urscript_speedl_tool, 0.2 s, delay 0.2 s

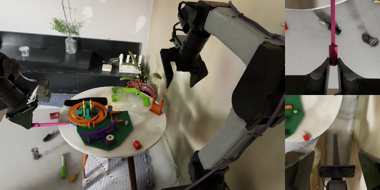R 159 322 584, -9 91 41, 98 0 21, 83. L -354 526 547, 49 86 10, 24 -2 -97, 15. Camera 560, 6 55 83, 99 -11 0

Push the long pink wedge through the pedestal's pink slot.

speedl(in_tool([0.000, 0.000, 0.000, 0.00, 0.00, 0.00]), a=5) # right
rq_move(9) # right
speedl(in_tool([0.002, -0.002, 0.001, 0.00, -0.01, -0.02]), a=5) # left
rq_move(255) # left
